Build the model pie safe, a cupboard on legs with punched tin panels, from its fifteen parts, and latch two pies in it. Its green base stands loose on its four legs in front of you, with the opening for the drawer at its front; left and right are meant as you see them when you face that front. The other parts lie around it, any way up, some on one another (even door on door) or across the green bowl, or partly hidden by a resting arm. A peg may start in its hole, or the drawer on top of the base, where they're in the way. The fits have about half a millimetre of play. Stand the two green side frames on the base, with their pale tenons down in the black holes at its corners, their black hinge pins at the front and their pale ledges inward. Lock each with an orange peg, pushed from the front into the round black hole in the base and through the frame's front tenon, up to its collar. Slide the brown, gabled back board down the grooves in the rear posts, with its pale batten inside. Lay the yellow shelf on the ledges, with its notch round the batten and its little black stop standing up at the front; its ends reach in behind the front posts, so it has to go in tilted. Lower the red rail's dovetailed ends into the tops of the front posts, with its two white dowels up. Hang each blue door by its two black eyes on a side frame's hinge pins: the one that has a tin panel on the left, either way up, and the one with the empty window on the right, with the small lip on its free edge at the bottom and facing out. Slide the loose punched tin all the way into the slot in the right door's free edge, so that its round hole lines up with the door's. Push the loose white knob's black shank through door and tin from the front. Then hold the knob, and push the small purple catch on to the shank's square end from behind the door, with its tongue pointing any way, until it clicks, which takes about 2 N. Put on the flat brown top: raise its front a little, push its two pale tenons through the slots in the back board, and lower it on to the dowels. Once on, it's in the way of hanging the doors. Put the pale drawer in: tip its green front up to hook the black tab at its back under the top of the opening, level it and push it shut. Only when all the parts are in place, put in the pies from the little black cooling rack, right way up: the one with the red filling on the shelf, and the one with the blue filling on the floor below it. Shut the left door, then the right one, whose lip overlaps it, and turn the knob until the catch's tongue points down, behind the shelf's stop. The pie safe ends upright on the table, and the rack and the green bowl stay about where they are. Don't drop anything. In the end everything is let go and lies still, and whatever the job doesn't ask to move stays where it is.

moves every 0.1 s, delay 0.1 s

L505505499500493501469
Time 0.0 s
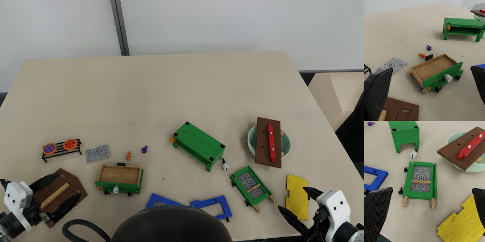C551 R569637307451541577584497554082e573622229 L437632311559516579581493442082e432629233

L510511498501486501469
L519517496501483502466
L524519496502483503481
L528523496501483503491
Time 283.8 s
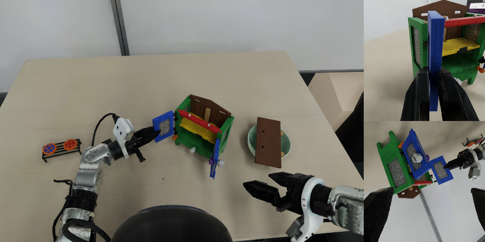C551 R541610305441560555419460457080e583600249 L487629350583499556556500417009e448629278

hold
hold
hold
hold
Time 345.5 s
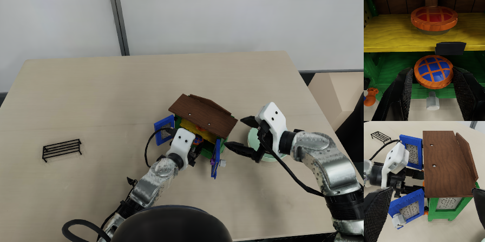C551 R532612336424540551556500583081e577605271 L515644354552527581584499446039e468635277

L505500508
L503499506
L503499505
L504499506
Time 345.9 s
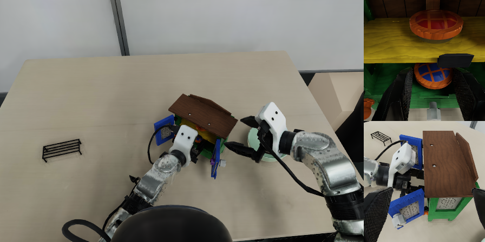C551 R532612336424540551556500583081e577605271 L516644356552527581585499447039e469633279

L504499505
L502501503
L501503501
hold
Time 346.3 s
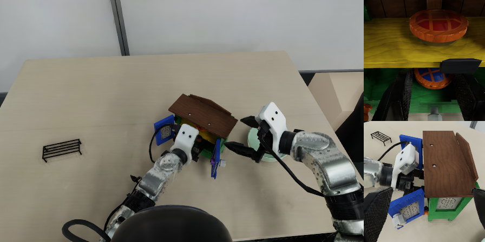C551 R532612336424540551556500583081e577605271 L517645357551527581585499447039e470632280

hold
hold
hold
L500500500500501501523
L500500500500501500523
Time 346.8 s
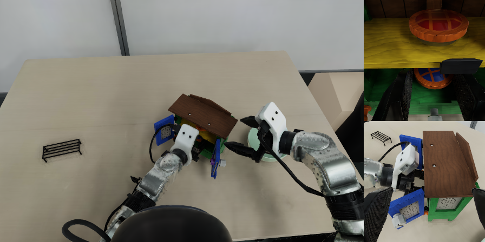C551 R532612336424540551556500583081e577605271 L517645358552526581585499447040e471632280

L500500500500501500519
hold
hold
hold
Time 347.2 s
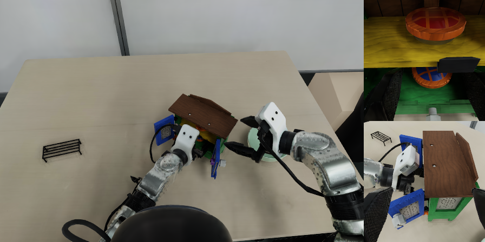C551 R532612336424540551556500583081e577605271 L518645357552527581584499446060e470632280

hold
L497496496
L494492492500499499500
L491489486
L489488482
L488484479
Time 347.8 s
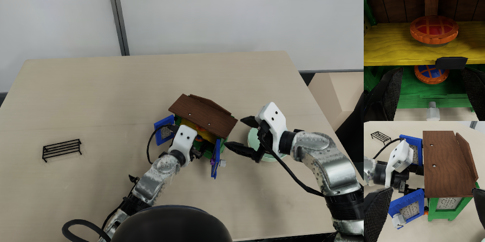C551 R532612336424540551556500583081e577605271 L515642354552526581584499446060e468634278

L488483477
L482477477499500500484
L475472478499501500484
L466463481499502500473
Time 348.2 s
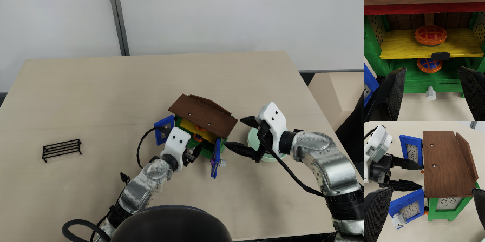C551 R532612336424540551556500583081e577605271 L510634347552525581584500446050e463636276

L460458484498503499480
L455456490498504499472
L453457495498505499481
L455473503497505499481
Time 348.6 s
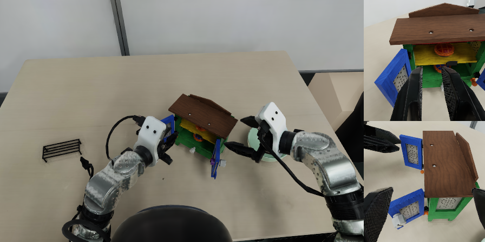C551 R532612336424540551556500583081e577605271 L496618343555525580582502443015e454631278

L459486509497506498489
L461494513497506498500
L473507517499505498500
L483522520500504498500
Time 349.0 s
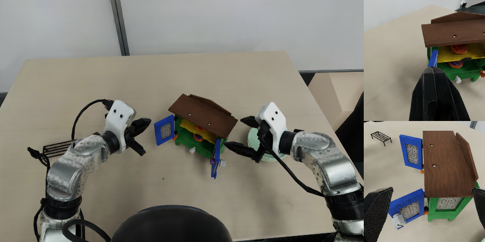C551 R532612336424540551556500583081e577605271 L482613345561527575577500437000e443624279

L488535522500504499500
L488525516
L493526514
L499532513500501500500
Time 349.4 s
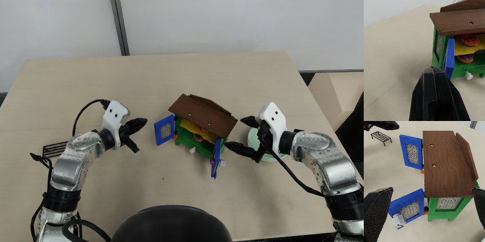C551 R532612336424540551556500583081e577605271 L479621351566525571574499432000e442624278

L501537515
L504538516500501501500
L508538516
L507529513
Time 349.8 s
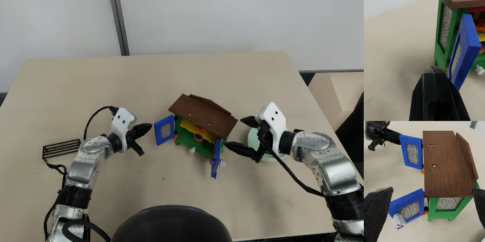C551 R532612336424540551556500583082e577605271 L482633356568525569572498431000e446627279

L503517502
L500507492
L501501487
L500499486
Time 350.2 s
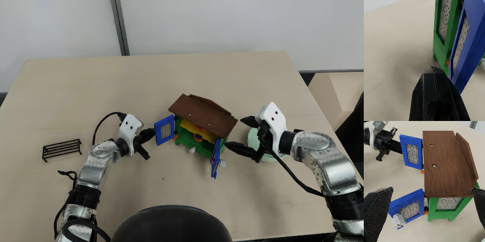C551 R532612336424540551556500583082e577605271 L485639356568526569571500430000e449628279

L502498486
L504498485
L507498485
L508499485
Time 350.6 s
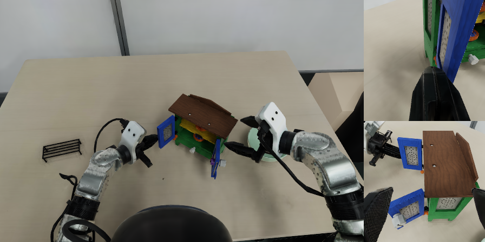C551 R532612336424540551556500583082e577605271 L487639351568526569571500430000e447632275

L511499486
L514500487
L515501489
L516502491
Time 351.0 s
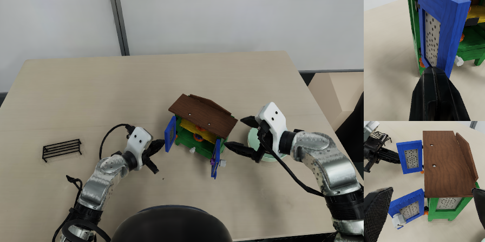C551 R532612336424540551556500583082e577605271 L492638346567525569572501430000e448634272

L517502494
L517503496
L516504499
L516502502
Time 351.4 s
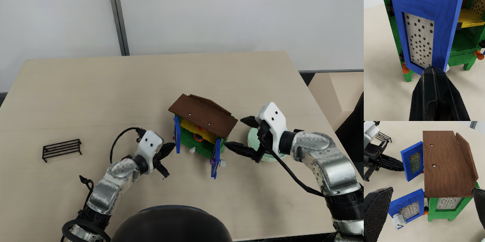C551 R532612336424540551556500583082e577605271 L499639344568525569571499430000e451636272

L515502505
L512504507
L508504506
L506504506
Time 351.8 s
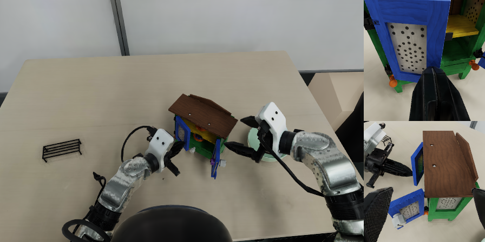C551 R532612336424540551556500583082e577605271 L506638345568525569571499430000e455635274

L504502506
L504502507
L503502507
L504502507
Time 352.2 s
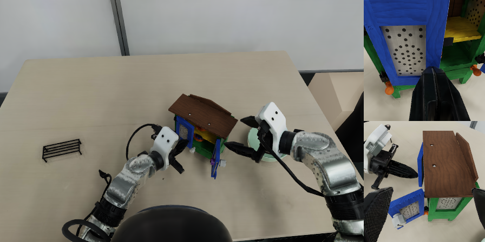C551 R532612336424540551556500583082e577605271 L508638347568525569571500430000e457635276

L503502507
L501502505
L499502503
L499502501
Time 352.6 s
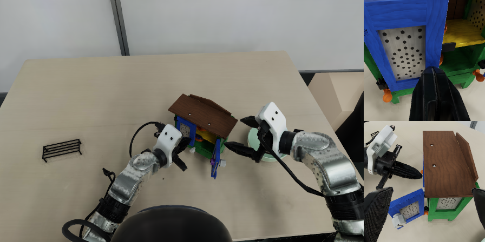C551 R532612336424540551556500583082e577605271 L510639349568526569572499430000e459634277

hold
L498501501
L498501501
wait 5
R500511490502500503460 L497500496
R500522480504500506460 L493499493
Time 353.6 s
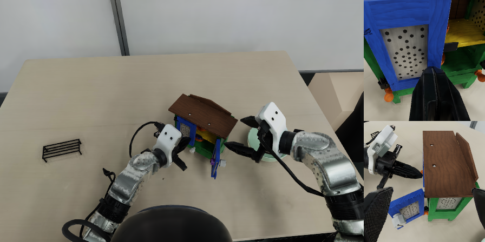C551 R533613336424540552556500583074e577605269 L509639349567526570572500431000e458634277

R497517479506499507460 L493497492
R491510483510498507460 L487493488500500500533
R488516484509498508465 L482490482500500500533
R491515488507499506483 L485490485500501499524
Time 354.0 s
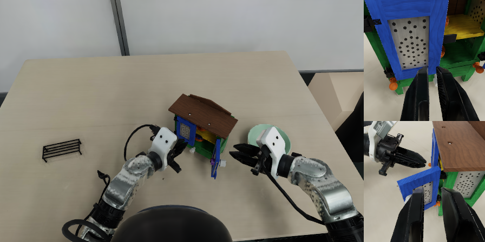C551 R532623328421532553556503583009e579612261 L505638346566527570573501432018e456635275

R492504495506501502500 L483484486500501499523
R491498498503504500500 L477480487500501499518
R490500497501505500500 L471477484499501499510
R492501497499504500500 L481482488
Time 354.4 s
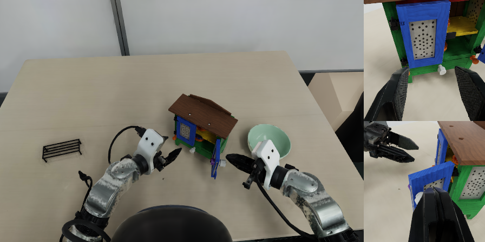C551 R529625326422526557559499581000e578617257 L497633342565526571573502432048e449635272

R492501498499503501500 L480481490
R491501498499504500500 L477478491
R489501498499505501500 L471474491
R490502497499503501500 L481480493
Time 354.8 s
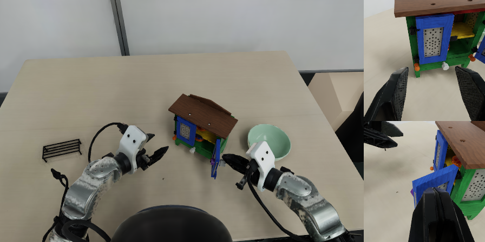C551 R527625326425526561563499578000e578617256 L488626338565526571573501432049e444633271

R487503498499506501500 L491489496
R483504500498509500500 L498496498
R479503502498510500500 L499498499
R480504505498510500500
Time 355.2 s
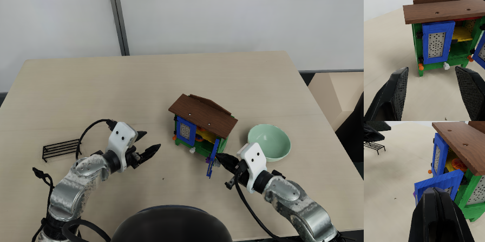C551 R522624327431525568570499571000e577620258 L485622337566526571573500432049e441631271

R482505507498511500500
R483506508498511500500
R484506510498511500500
R486507512497512500500
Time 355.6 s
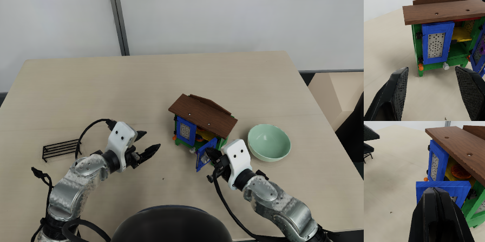C551 R516624331442524578580499560000e572624264 L485622337566526570573500431049e441631271

R488506513497512499500
R491507515497512499500
R494508516498512499500
R497507515498511499500
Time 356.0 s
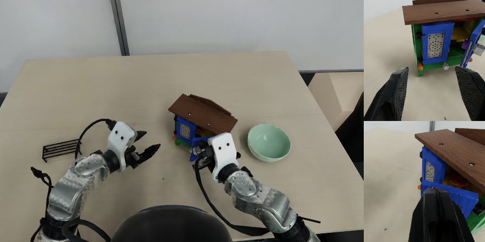C551 R512624337454524585588501547000e565627271 L485622337566526570573500431049e441631271

R499505512499509499500
R500504510499507498500
R500504508500506499500
R500503507500505499500
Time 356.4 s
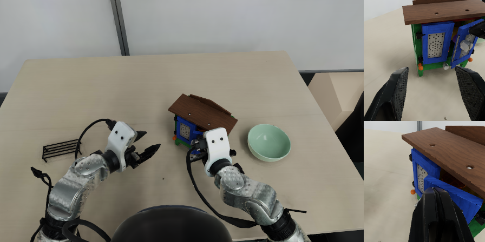C551 R512625341464526590593501537000e560628274 L485622337566526570573500431049e441631271

R500502507500505499500
R500500508500505499500
R500501507500505499500
R499501504500503499500
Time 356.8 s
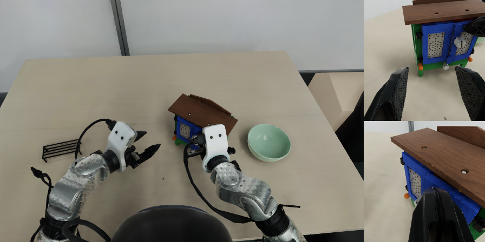C551 R513625344470526592595501531000e558629276 L485622337566526570573500431049e441631271

R498501501
R497501500
R497500499
R497500499
R497500499
R497500499
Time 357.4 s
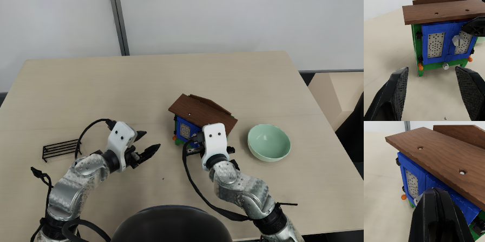C551 R513625345472527592596501528000e557629277 L485622337566526570573500431049e441630271

R498499499
R498499499
hold
hold
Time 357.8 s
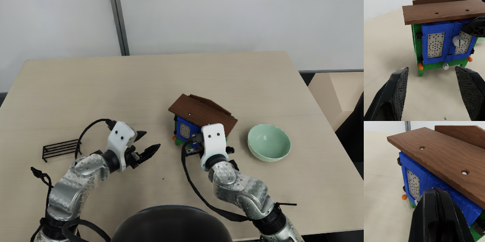C551 R513625345472526592596500529000e557629277 L485622337566526570573500431049e441630271

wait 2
R500499494
R500498489
R499498484499499500514
R498498483499497500511
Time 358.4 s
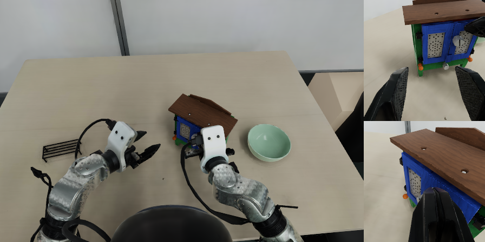C551 R513624343473526593596499529002e557629276 L485622337566526570573500431049e441631271

R499497483499495500518 L508503500501497494493
R500496484498494500511 L516505500501493488493
R501493484498492500517 L526509500502491485493
R502492484497490499513 L530510501502489485500
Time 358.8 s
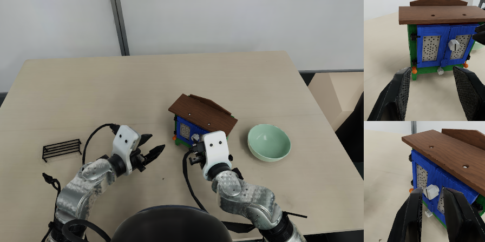C551 R513622337468526591594498534024e560629274 L489623337566519573575492434043e446635269

R506488483497486499518 L534512502502490486500
R508484483496482499512 L537512502503490486500
R506488489497487500506 L525509502502493492500
R508489492496486500507 L526508504502494492500
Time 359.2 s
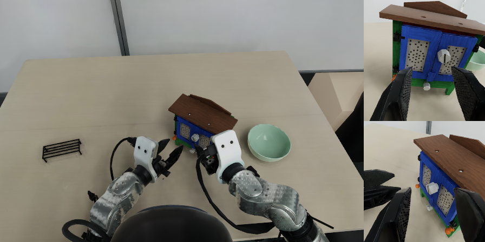C551 R515617332454529584587496549044e567623273 L500627338559506581580478444041e459642264

R512486495496483500506 L531509506502494491500
R513489498497488499500 L527508503502496492500
R513489501498487500500 L514505500502498498500
R517489503498484499500 L507501498
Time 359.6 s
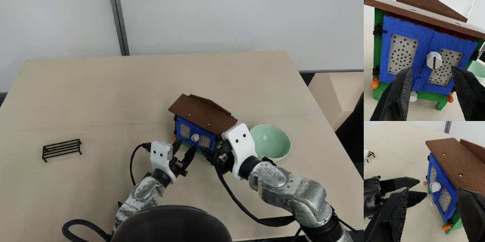C551 R517614330439533573576497565049e573616271 L508630341553499585581471449041e467644262

R524489507498482498500 L506500497
R524490508497480499500 L506500496
R523496509497481499500 L506499496
R522500510497484498500 L506499496
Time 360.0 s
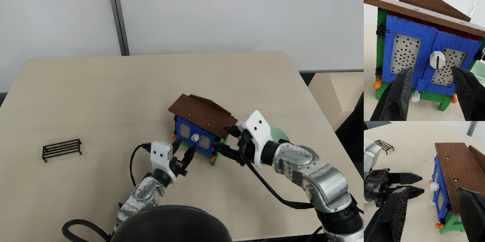C551 R523610331424536555558498581049e576609271 L508630341552499585582472450041e467644262

R519503508498488498500 L504499497
R517504507498491499500 L502499498
R514505505498493499500
R512504505499494499500
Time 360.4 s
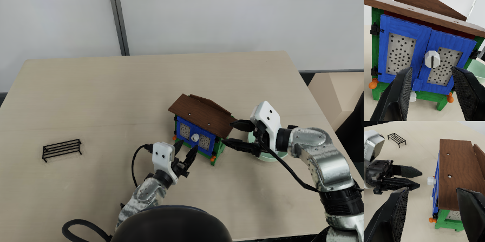C551 R528610334417538541544499590049e575606274 L509630340553499585582472449041e467644261

R511504505499494500500
R511504505499494500500
R510503505499495500500
R508502503
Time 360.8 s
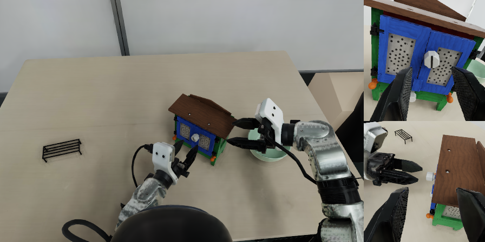C551 R530612335414540533535500594049e573605276 L509630340553499585582472449041e467644261

R506501502
R504499501
R503498501
R502497501
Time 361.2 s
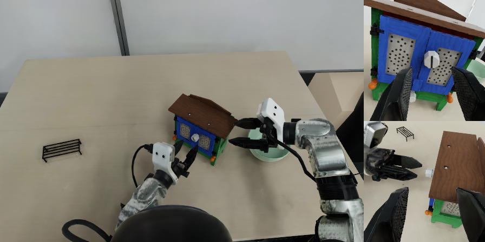C551 R532613336414540531534500594049e572605277 L509630340553499585581472449041e467644261

R502497501
R502497500
R501498500
R501498500
